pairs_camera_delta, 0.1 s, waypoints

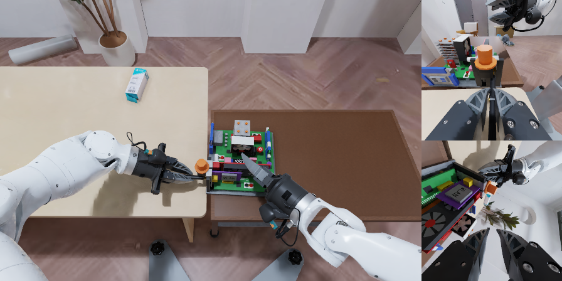R 98 53 705, -65 -56 51, -43 -28 -86, 21. L -68 104 812, 87 29 41, -5 86 -51, 12. Camera 814, 0 -51 -86

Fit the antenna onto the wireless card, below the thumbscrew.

R: position x=+0 y=+0 z=+0 rotation rx=+0.2 ry=+0.2 rz=+0.2 grip=+1 | L: position x=+2 y=+1 z=+0 rotation rx=-0.6 ry=+0.1 rz=+0.1 grip=-12
